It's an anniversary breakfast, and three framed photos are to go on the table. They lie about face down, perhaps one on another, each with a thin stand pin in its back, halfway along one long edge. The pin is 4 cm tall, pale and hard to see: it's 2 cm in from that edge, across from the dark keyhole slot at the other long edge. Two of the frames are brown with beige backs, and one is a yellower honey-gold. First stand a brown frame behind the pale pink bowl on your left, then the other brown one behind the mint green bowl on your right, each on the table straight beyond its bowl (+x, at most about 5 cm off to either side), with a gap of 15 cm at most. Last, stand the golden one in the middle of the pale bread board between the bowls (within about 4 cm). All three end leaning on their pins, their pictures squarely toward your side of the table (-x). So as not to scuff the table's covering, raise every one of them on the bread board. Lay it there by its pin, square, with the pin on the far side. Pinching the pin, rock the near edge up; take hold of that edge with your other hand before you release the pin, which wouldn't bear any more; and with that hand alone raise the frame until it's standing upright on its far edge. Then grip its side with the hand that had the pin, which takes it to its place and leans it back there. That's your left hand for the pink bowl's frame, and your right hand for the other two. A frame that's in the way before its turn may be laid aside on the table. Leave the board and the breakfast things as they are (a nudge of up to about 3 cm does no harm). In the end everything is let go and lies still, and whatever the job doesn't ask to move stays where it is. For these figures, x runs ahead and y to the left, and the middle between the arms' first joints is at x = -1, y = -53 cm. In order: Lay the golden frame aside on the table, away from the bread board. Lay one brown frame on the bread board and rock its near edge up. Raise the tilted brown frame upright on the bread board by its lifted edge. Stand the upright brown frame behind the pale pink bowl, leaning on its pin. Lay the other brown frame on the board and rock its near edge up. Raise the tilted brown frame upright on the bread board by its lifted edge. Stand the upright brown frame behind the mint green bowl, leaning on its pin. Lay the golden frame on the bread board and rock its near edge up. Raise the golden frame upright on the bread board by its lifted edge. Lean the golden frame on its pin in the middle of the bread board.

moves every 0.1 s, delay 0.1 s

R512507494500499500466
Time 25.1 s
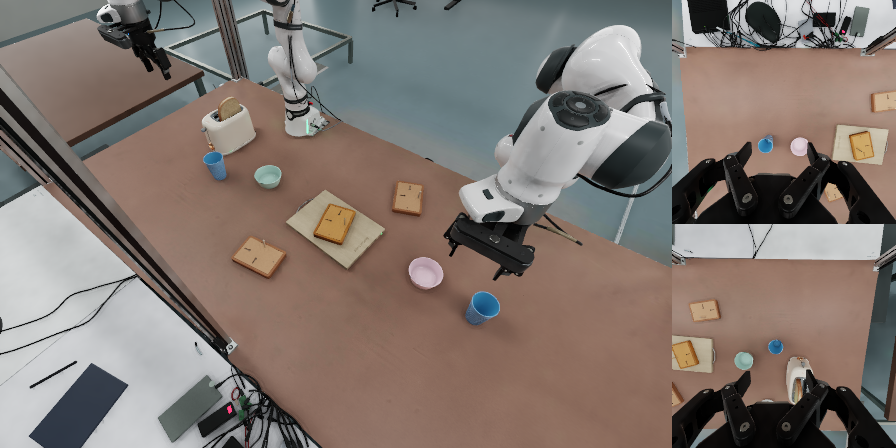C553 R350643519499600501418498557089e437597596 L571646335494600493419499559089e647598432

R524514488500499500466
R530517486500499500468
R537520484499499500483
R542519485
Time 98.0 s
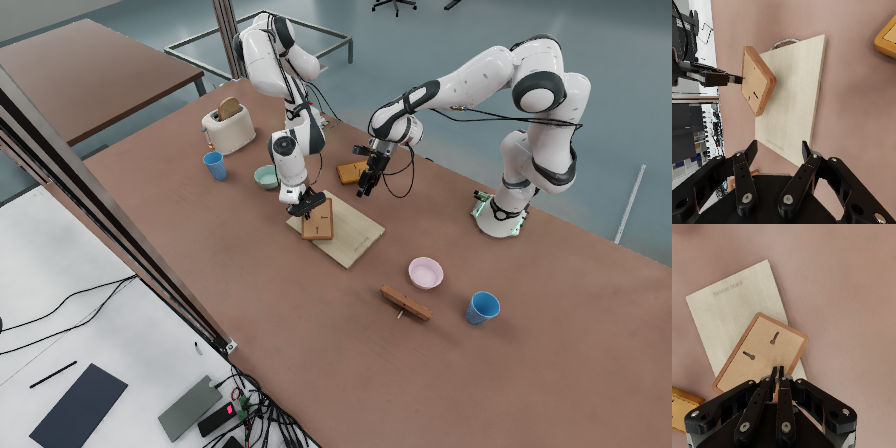C553 R473740444511599503419511443008e437625547 L526733464461576448545565561075e625603450

R513495506497486493493 L490503537491504509500
R515496507497483493493 L488504537492503509500
R518496508496480492493 L485503534492503509500
R520496509495478491493 L484503536493503509500
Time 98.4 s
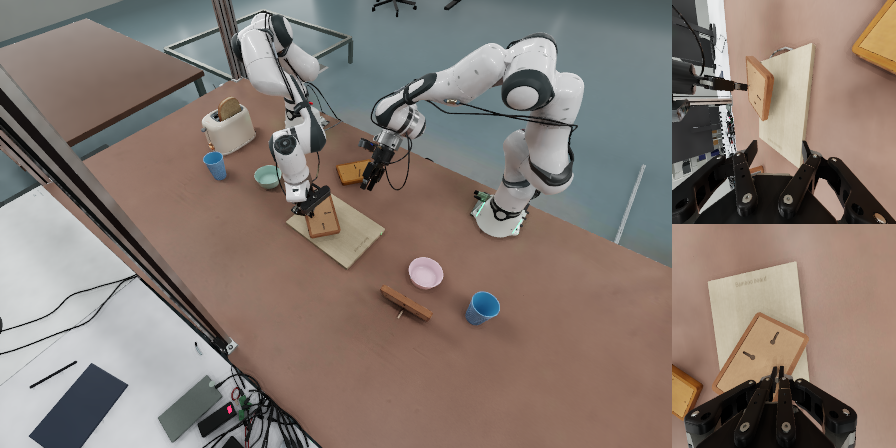C553 R477740446515599504433513427008e435624548 L529733471456568442541573554075e623605454

R520498509495478491493 L482503532494503508500
R520499509495478490493 L481503528496503507500
R519500508494478490493 L480502522497503506500
R520501507494478490493 L480501518498502505500
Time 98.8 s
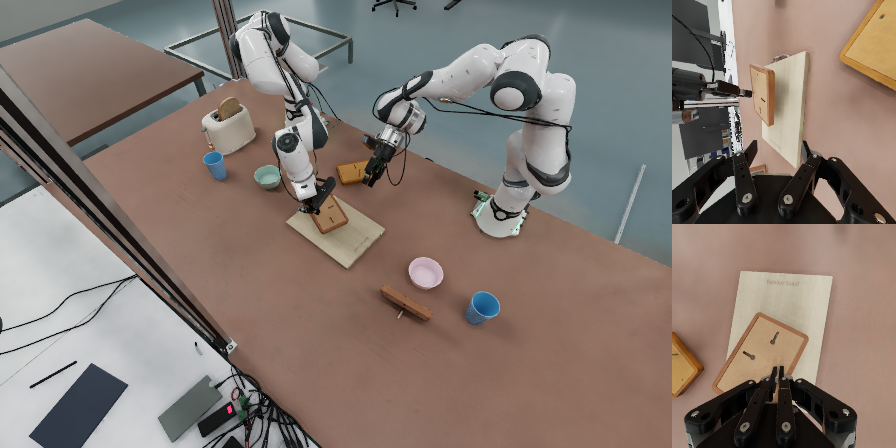C553 R482740450521598504455513411008e433624549 L530734477453564439539577550075e620607457

R521503506494478490493 L480501515499502504500
R522505505494478490493 L480500514499502504500
R521510503495481490493 L480501514499502504500
R518516501496484490493 L481501513499502504500
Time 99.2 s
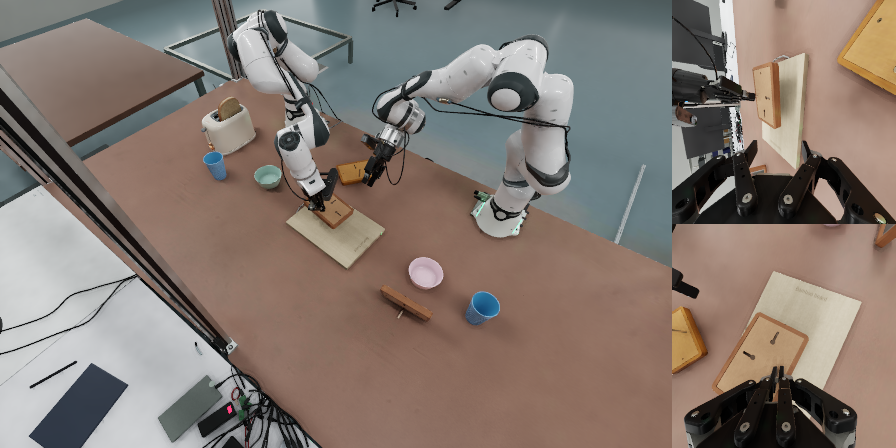C553 R488741454526597505481510402008e431624550 L529734477453563438539577550075e619607457

R512514498497491492493 L481501513499503504500
R508516495498496494493 L482501514499503504500
R504516493499500496493 L482501514499503504500
R503512492499502497493 L482501514499503504500
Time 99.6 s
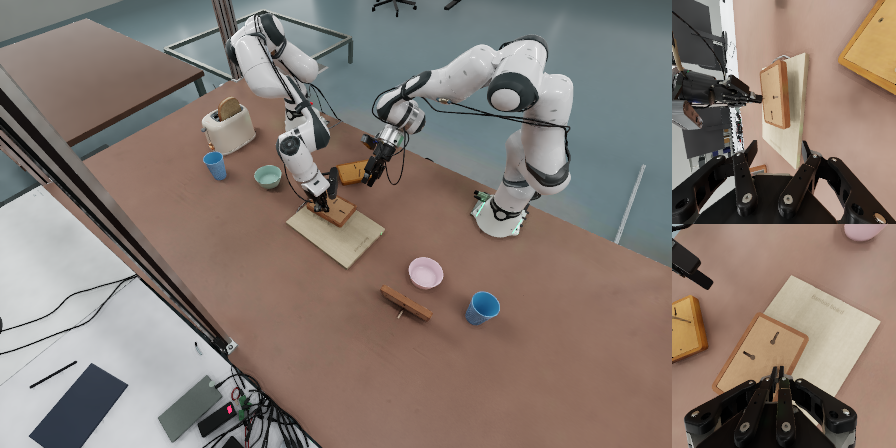C553 R490745455530595506491509401008e429626548 L529734477453563438539577550075e618607457

R501512492499502498493 L482501514499503504500
R500512491499503498493 L482501514499503504500
R500512491499503498493 L484502513500502503500
R500513491499503498493 L489504509
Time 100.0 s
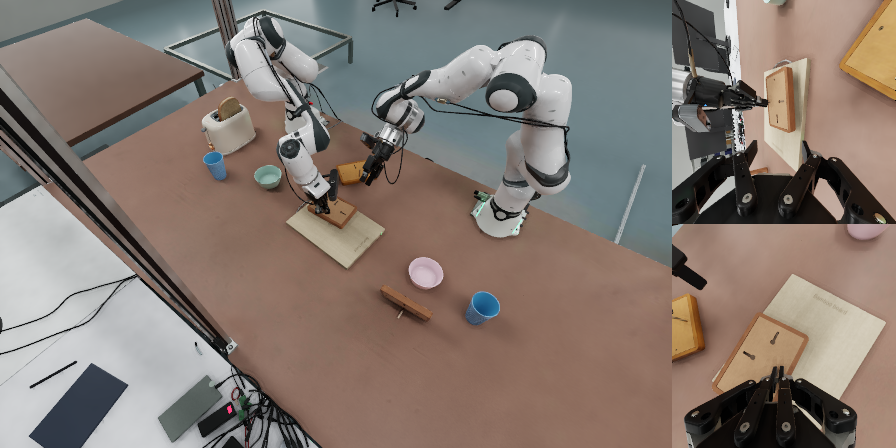C553 R491748455531595506492509401008e428628547 L526733479450561439538579548075e617608457

R500513492499503499493 L494505505
R500513492 L497503501
R500512492 L498501500
R501510492
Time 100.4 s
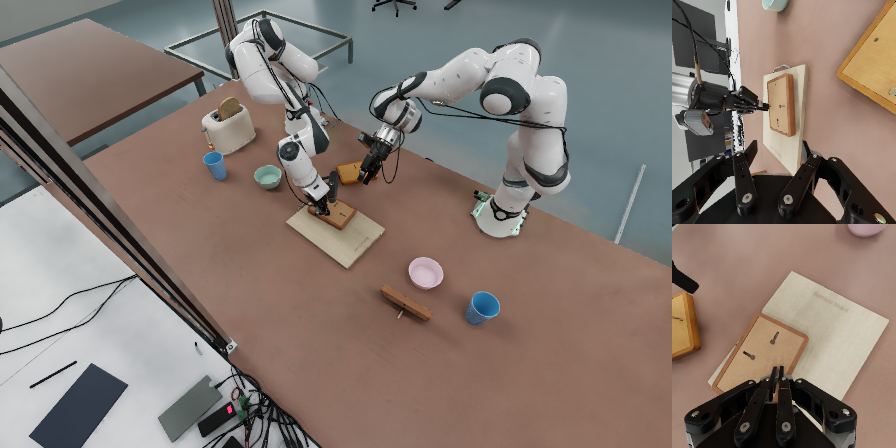C553 R490750455531595506492509401008e428629547 L525734481450562439538579549075e615610457

R501508492
R501507492
R501507492
R501507492
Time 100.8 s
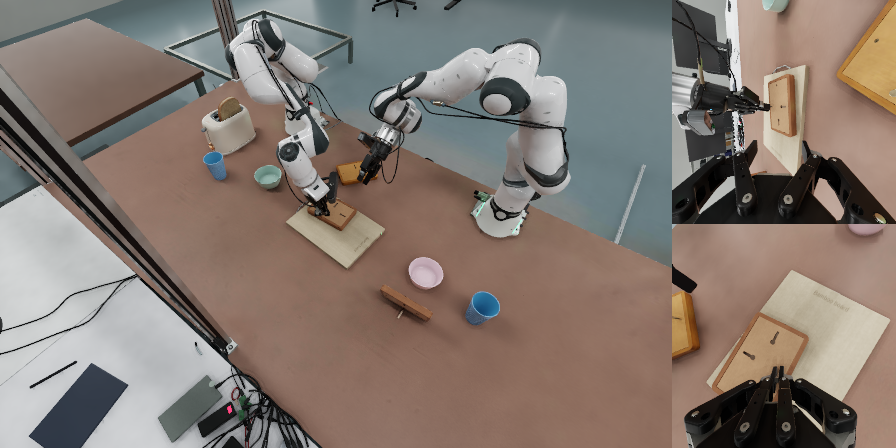C553 R491750455531595505492508401008e428629547 L525734481450561439537579549075e615610457

R501507492
R501507492
R501507493
R501506495
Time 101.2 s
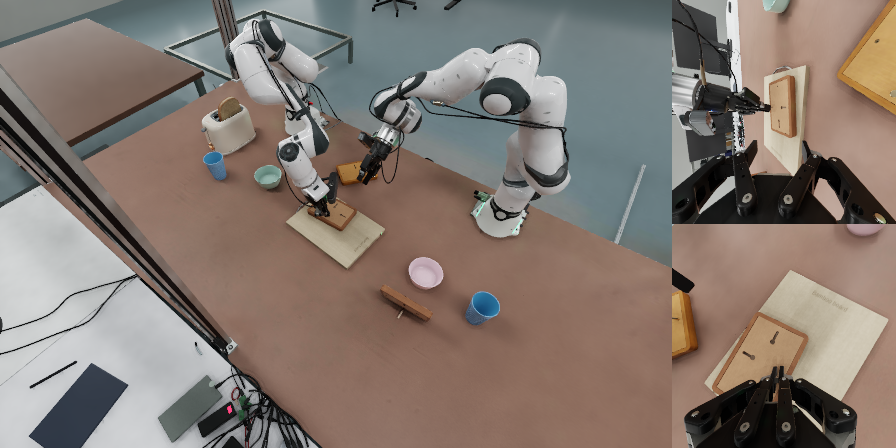C553 R491751454531595504491507401008e428629546 L524734481449561439537579549075e615610457

R501505496
R500500500500500500493 L500500500
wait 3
R500501499503501498493
R499501499506502496493
R498500498510502493493
R498500497513502491493
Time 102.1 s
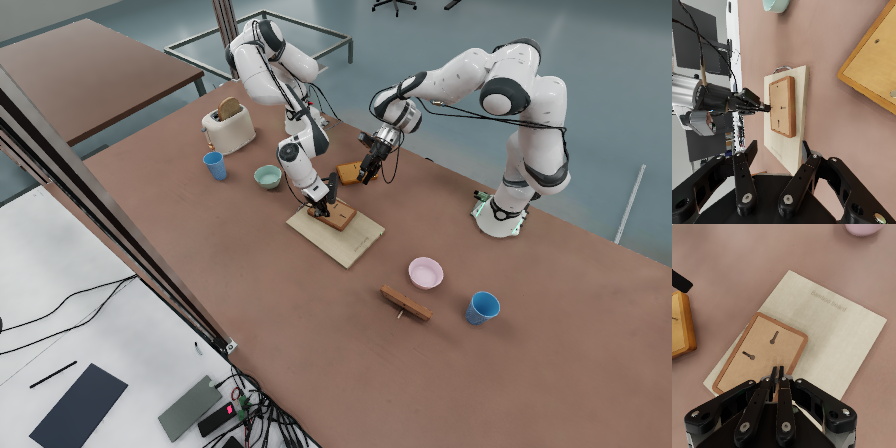C553 R490751454532595506490509401008e427631546 L524734481449561439537579549075e615610457

R498499496515501488493
R499499496516500487493
R500499496517500486493
R500499496517500485493
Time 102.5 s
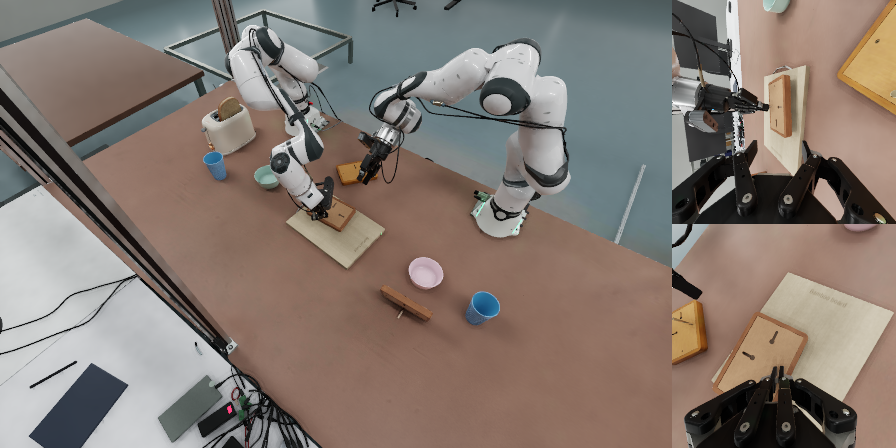C553 R489750453538591516491521403008e426636543 L524734481449561439537579549075e615610457

R501499495517501485493
R502499495516500485493
R504499495515500486493 L490503489496500503500
R505499496514500486493 L481506478492500506500
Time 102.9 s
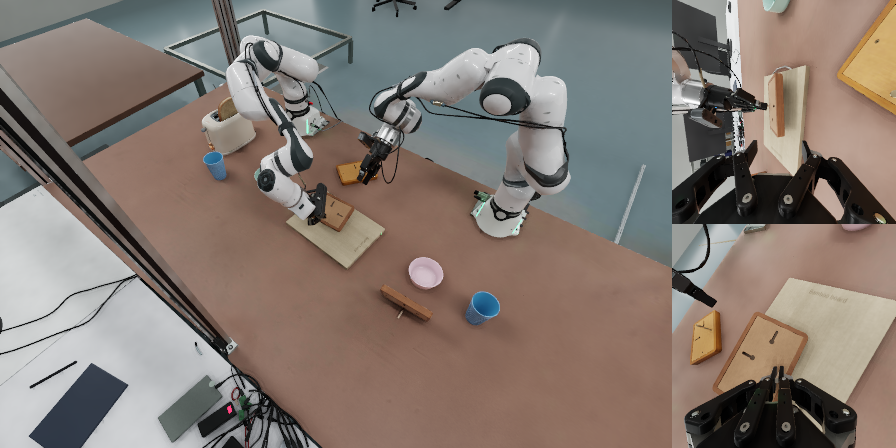C553 R487750452547584528493535407008e424645539 L524734480449561439537579548075e614610457

R505499496512500488493 L475511471491499508500
R506499496511500489493 L473517470492498507500
R506500497509500490493 L475520474495499505500
R506500498507500492493 L476519478496499503500
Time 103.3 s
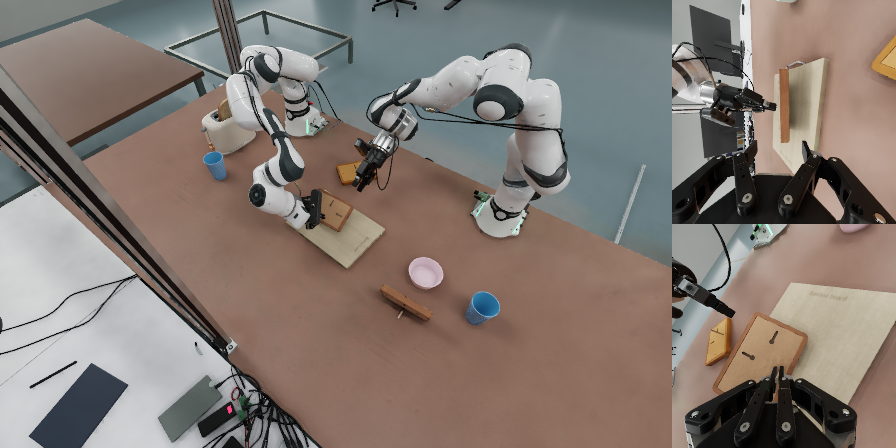C553 R486750451554576537495547412008e425655535 L517737471445551434530586541075e609614456

R507500498505500493493 L479516481
R507500499503499494493 L482512484
R507500499502499495493 L486507489
R507500500501499496493 L489506491
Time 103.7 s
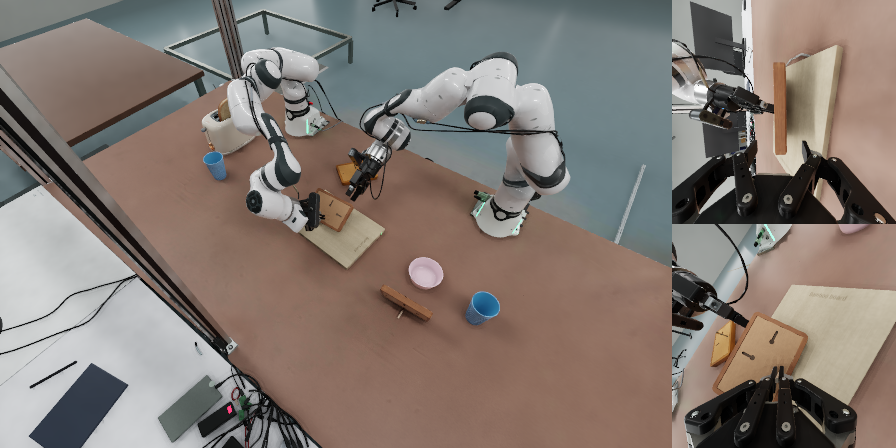C553 R486750451555573540497549413008e426658533 L512742465445549432529587540075e604618454

R506500500501500496493 L490505493
R506500501501500496493 L491505493
R506500501501500496493 L492505494
R506500501501500496493 L493506494
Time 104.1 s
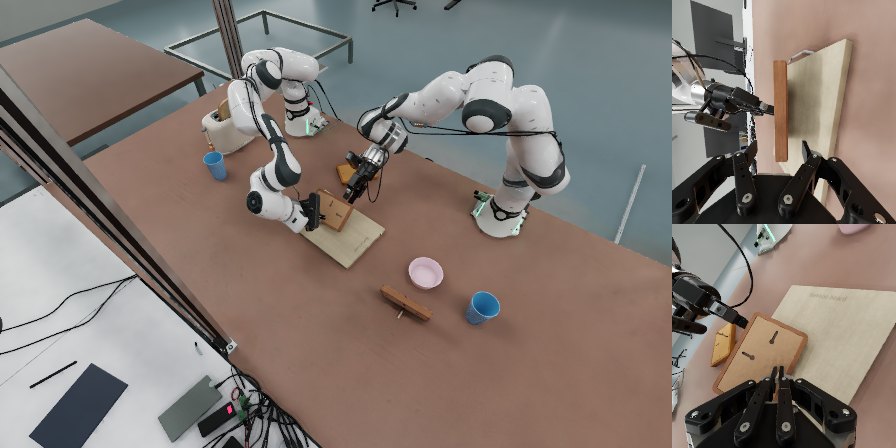C553 R487750450555573540497549413008e426659533 L509743462445548432529588539075e603620453

R506500501501500496493 L493506495
R506500501501500496493 L493507494
R505500501501500496493 L493506495
R504500500501500497493 L495505497
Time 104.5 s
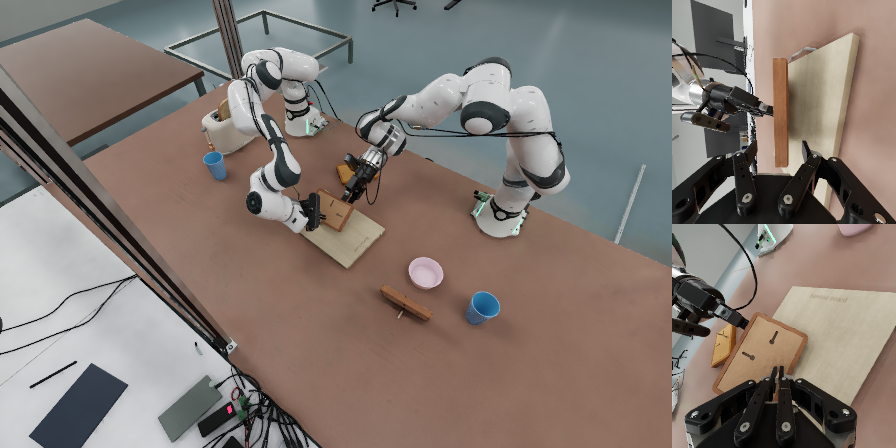C553 R487750451557572540498550413008e426659533 L508744460445548431528588538075e602621453

R503500500 L496504499
L497503500
L498502501
L498502500
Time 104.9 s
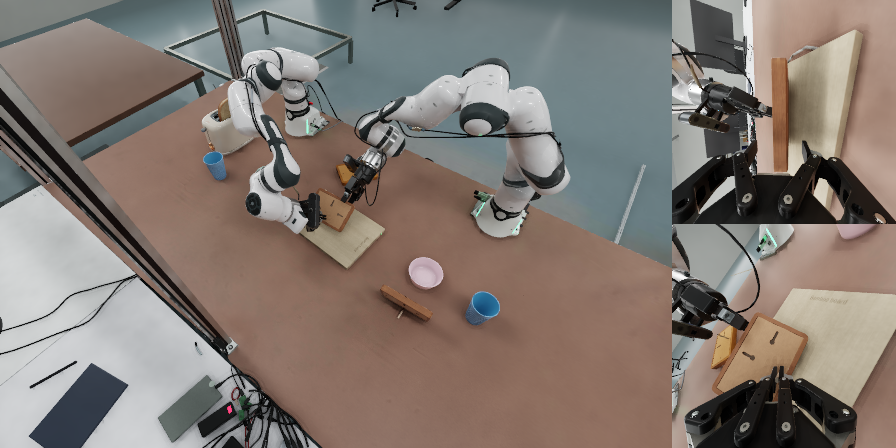C553 R488750450558571540498550413008e426660533 L508744460445548431528588538075e601621453

L498502500
L498502500
L498502500
L498502500
L498501500
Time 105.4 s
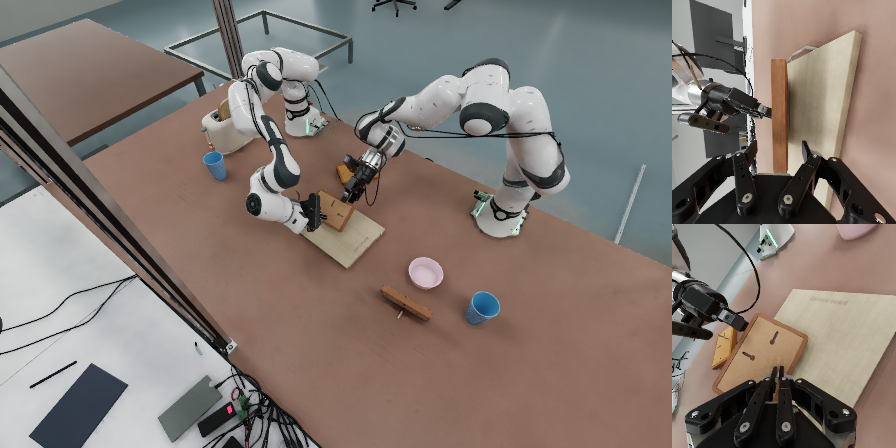C553 R488750450558571540498550414008e427660533 L508745460445548432529588539075e601621453

hold
hold
L500498501
L500498501
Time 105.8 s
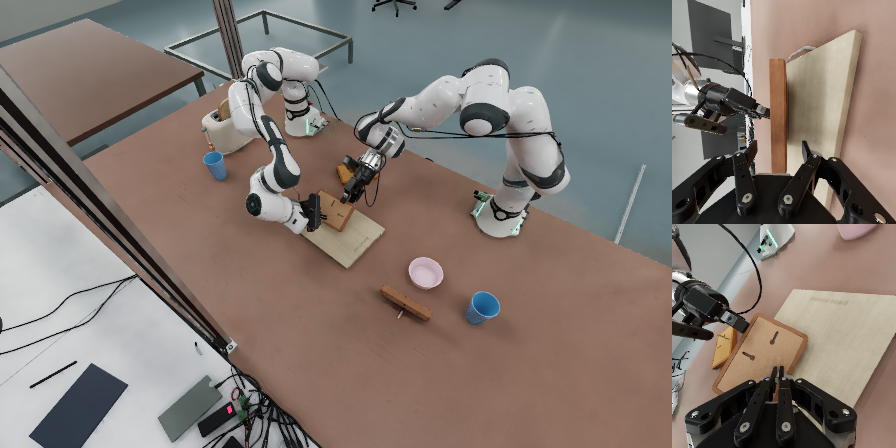C553 R488750450558571540498550414008e427660533 L507745460445549432529587540075e601622453

L500498501500501500460
L500498501500500500460
L500498501500500500460
L500497501500500500460
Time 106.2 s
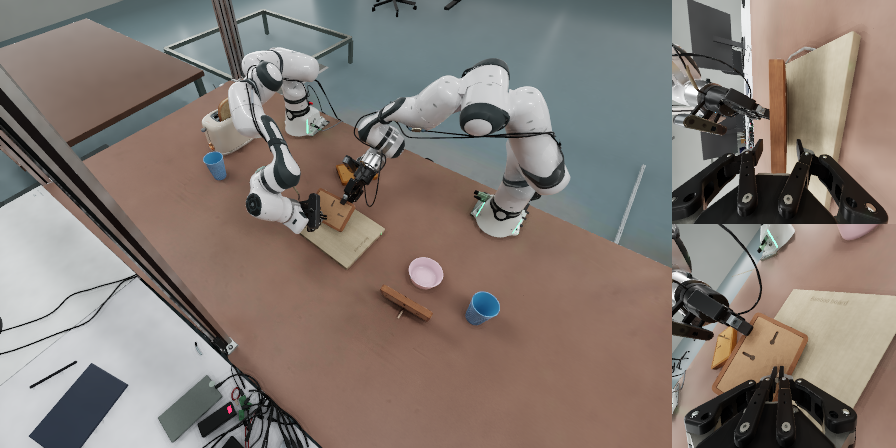C553 R488750450558571540498550414008e427660533 L507745460445549433529587540051e601622453

L501497500500500500460
L501498500500500500468
L501498500499500500477
L501498500499500500477
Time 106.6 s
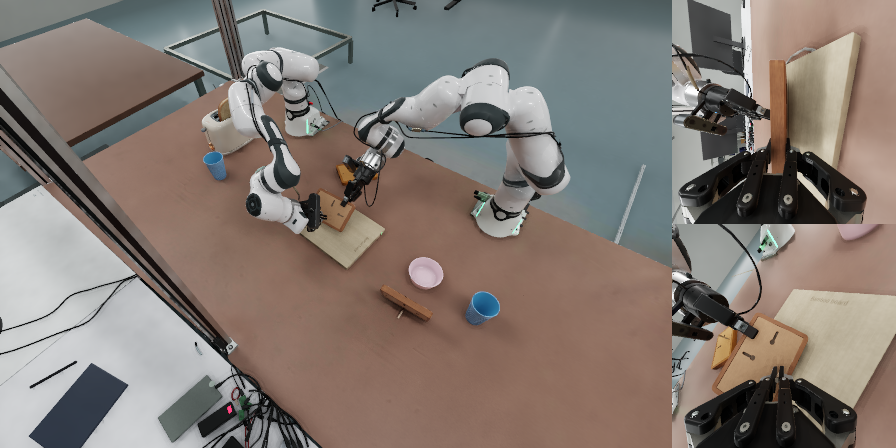C553 R488750450558571540499550414008e427660533 L507745460445549433529587540024e601622453

L501498500499500500477
L501498500
L501498500
L501498500
L501498500
L501498500
L501498500
L501497500
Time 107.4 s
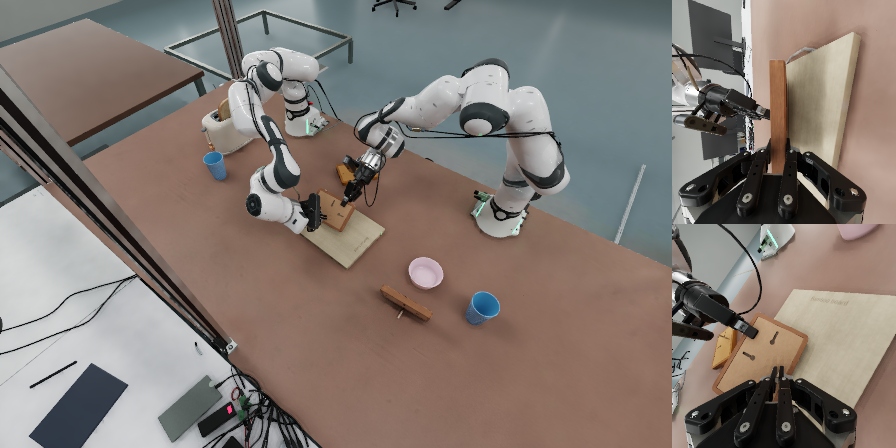C553 R488750451558571540499550414008e427660533 L507745460445549433529587540024e601622453

L501497500
L501497500
L501497500
L501497500
L501497500
L501497500
L501497500
L501497500
L501498500
L501498500
R498498499500500500540 L501498500
R496495497500500500540 L501498500
R486487495500500500540 L501498500
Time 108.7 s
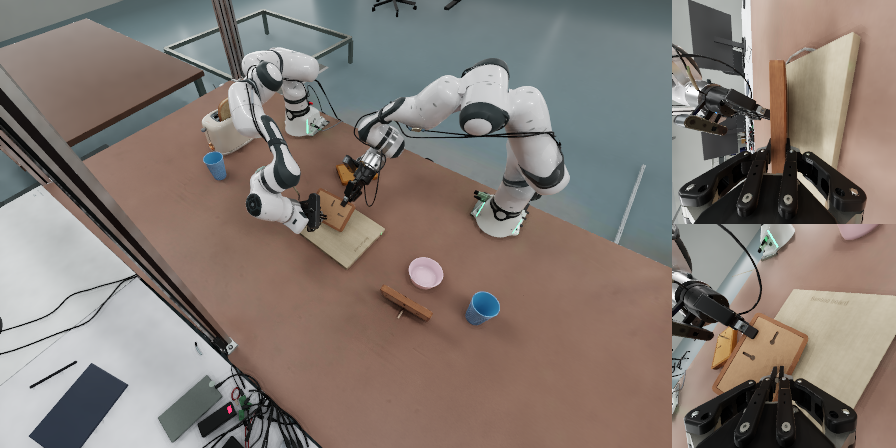C553 R488750451558570541499551414021e427660533 L507745460445549433529587539023e601622453

R478477490499500500540 L501498499
R469468491498502500540 L501498497
R463463494496504501540 L501498496
R460463506494507502530 L500496495503500498490
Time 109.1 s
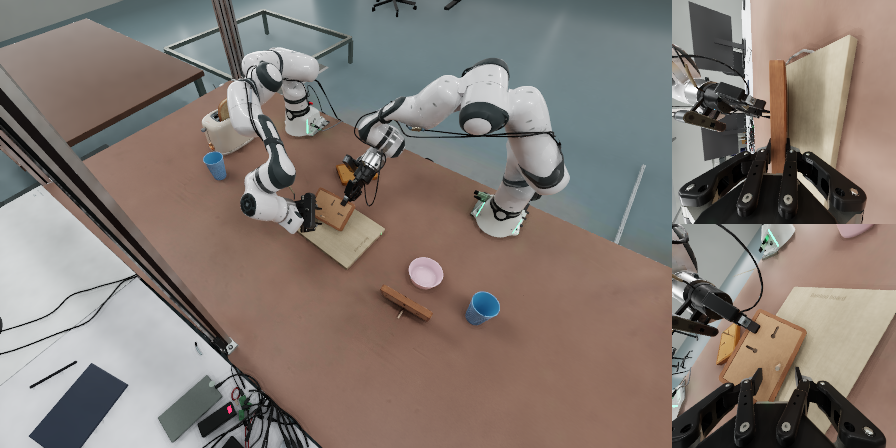C553 R482747449558571540497551414069e424658534 L507745461444549433529587539023e601621453

R460462519492510503518 L499494494506500496490
R469468524493509503506 L499494494507500496490
R470470534490512505500 L498491493510500494490
R471473539487515506500 L498490493513500492490
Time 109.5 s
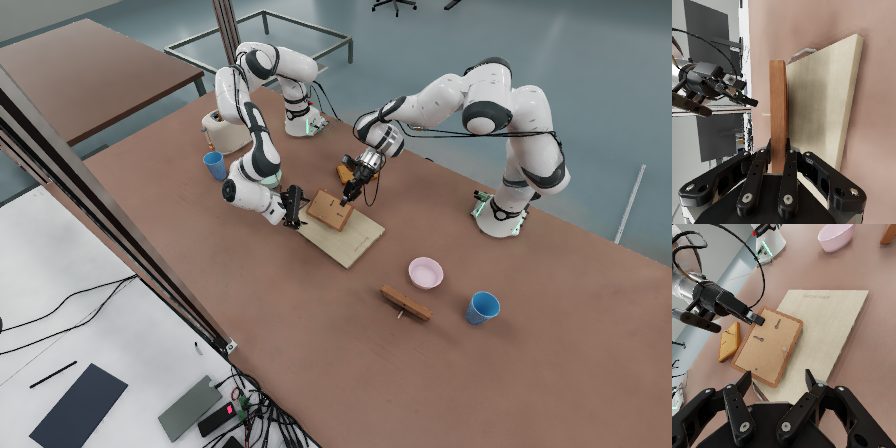C553 R471739451561573530488546412087e416647542 L506744459446553434532585542023e603619451

R479479534488512506500 L500493496511500493490
R482482534490510506500 L499491494513500492490
R486485529491509505500 L499492494514500490490
R490486521490509504500 L498492494517501489490
